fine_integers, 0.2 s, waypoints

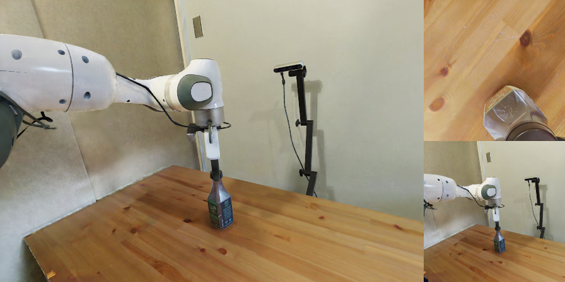R 668 -93 187, 1 2 -100, 81 59 2, 40. Camera 168 -477 472, 76 59 -27, 58 -81 -12
66796,-9261,18738,-14225,-27965,-372,4007

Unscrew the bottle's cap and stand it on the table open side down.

66974,-10185,21114,-13221,-28440,-53,2894
